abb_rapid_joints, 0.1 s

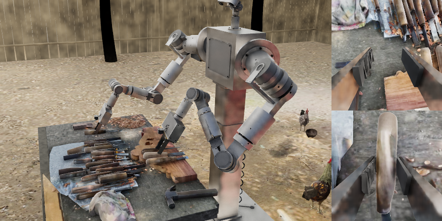R joints 130 -75 -91 -71 -4 85 18, 656 -363 40, 49 -8 -87, -16 -99 0, 28. L joints 50 73 -41 -118 -15 119 -56, 469 291 185, 50 -8 -86, -17 -99 0, 42. Camera 946 1674 908, -32 -88 -34, -94 34 0
T_ROB_R: MoveAbsJ [130.2,-75.1,-91.4,-71.5,-4.0,85.3,17.8], vmax, fine, tool0;
T_ROB_R: g_MoveTo 28.4;
T_ROB_L: MoveAbsJ [50.4,72.9,-41.2,-117.8,-14.6,119.2,-56.3], vmax, fine, tool0;
T_ROB_L: g_MoveTo 41.5;

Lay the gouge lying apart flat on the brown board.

T_ROB_R: MoveAbsJ [130.8,-75.6,-91.6,-76.0,-4.1,89.8,16.9], vmax, fine, tool0;
T_ROB_R: g_MoveTo 0.0;
T_ROB_L: g_MoveTo 40.1;
